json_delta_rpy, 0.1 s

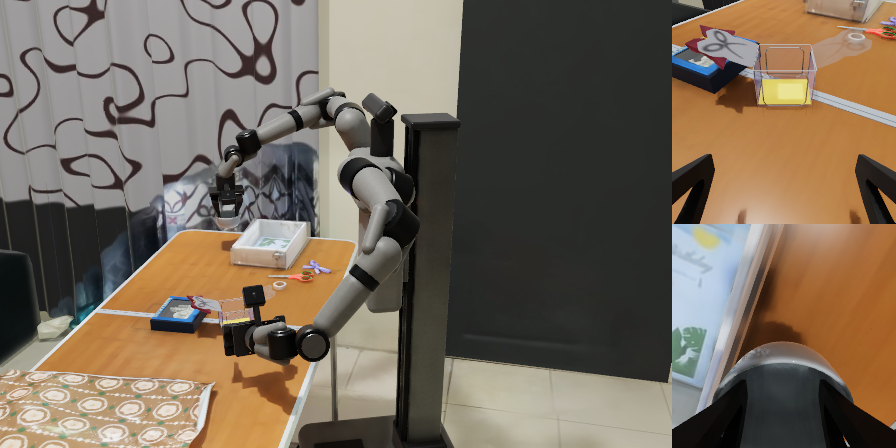R 422 -336 110, -1 0 -100, 100 5 -1, 45. L 393 323 75, 15 -94 -31, -99 -16 0, 88. Base. Camera 439 1741 838, -15 -93 -34, -99 16 0

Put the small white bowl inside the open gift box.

{"right": {"position": {"x": 0.1, "y": 0.2, "z": 0.4}, "grip": 0.60}, "left": {"grip": 1.00}}
